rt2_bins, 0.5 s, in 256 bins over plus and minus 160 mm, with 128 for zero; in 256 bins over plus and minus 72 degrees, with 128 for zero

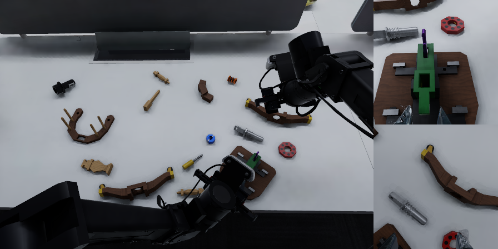R 415 -219 162, 42 9 -90, 20 -98 -1, 52. L 248 -111 62, 64 -59 -50, -67 -74 0, 22. Camera 4 4 707, 54 2 -84, -1 -100 -3

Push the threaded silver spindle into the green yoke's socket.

0 120 127 84 138 120 168 158 124 131 131 128 128 128 187
